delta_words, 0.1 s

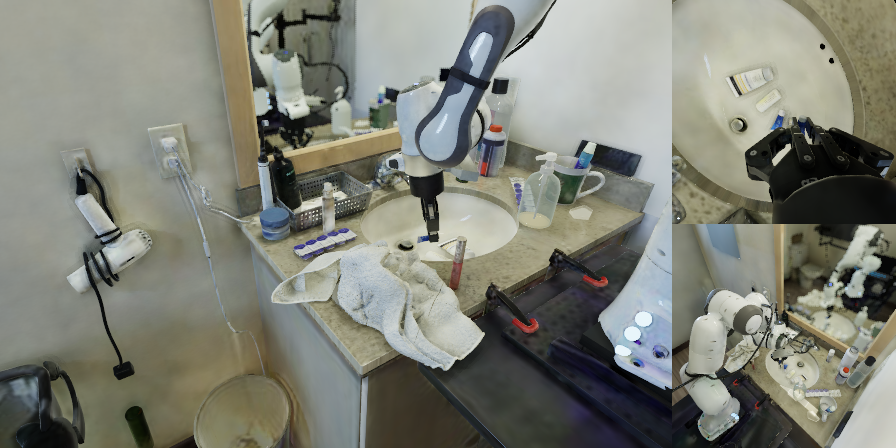R 224 504 791, 21 98 -4, -9 -2 -100, 19. Camera 503, -1 51 86, 100 1 0

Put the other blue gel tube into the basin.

R right 20 down 46 near 5 tipaway 1 cw 1 tipright 1 close 19
